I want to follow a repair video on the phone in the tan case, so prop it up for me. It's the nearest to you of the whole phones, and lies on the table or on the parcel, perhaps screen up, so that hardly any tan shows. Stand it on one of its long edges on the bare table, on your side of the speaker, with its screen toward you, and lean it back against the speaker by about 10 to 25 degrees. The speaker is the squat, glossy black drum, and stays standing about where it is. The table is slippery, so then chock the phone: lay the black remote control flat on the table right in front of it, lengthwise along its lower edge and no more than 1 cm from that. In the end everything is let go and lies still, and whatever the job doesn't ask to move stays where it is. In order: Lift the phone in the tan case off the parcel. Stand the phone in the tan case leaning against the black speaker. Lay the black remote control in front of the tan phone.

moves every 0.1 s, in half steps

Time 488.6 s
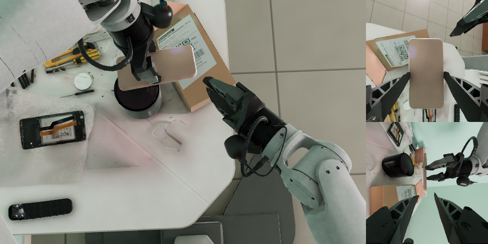C580 R513706307430525567493404529041e587686190 L488712318528593476516471406079e423632272

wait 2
R485506513
R469512528
R457516540
R450518544
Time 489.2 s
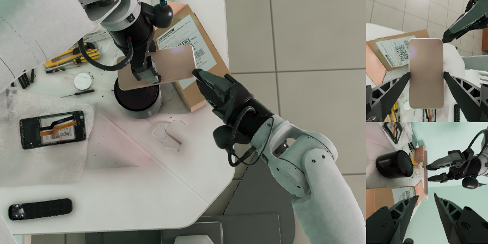C580 R506709313430525567493404529041e584690195 L488711318528593476516471406079e423632272

R457514538500500500485
R465510529500500502485
R480506518500500500491
R488504510
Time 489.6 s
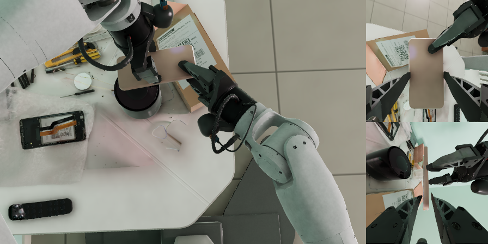C580 R501711318430525567493404529026e579693201 L488711318528593476516471406079e423632272

R495502505500502500473
R498500502500502500473
R498500500500500500487
R498498500500500502490
